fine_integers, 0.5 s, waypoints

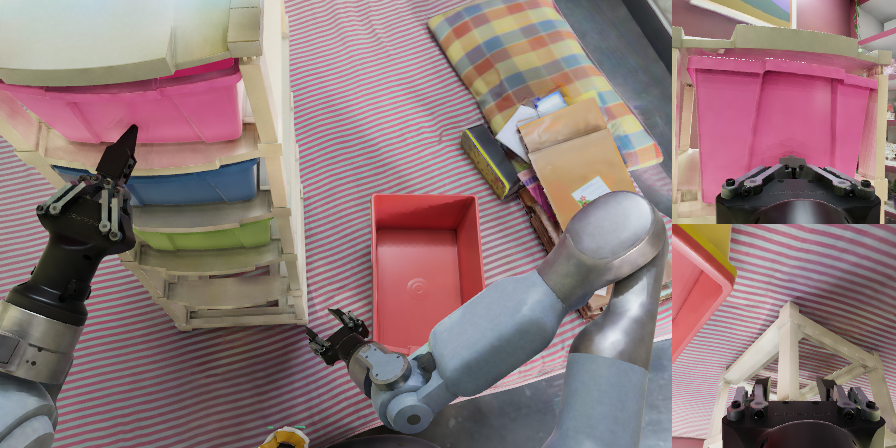R 373 26 195, 62 33 -71, -47 88 0, 51. L 451 185 758, 85 -50 16, -51 -86 -1, 0. Camera 106 45 1241, 40 -7 -91, -19 -98 0
37265,2564,19493,-5766,23025,2363,5073,45114,18527,75844,17511,-4866,20510,0

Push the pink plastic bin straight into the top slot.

37293,2552,19498,-5757,23038,2354,5170,46010,18472,75816,17510,-4879,20483,0
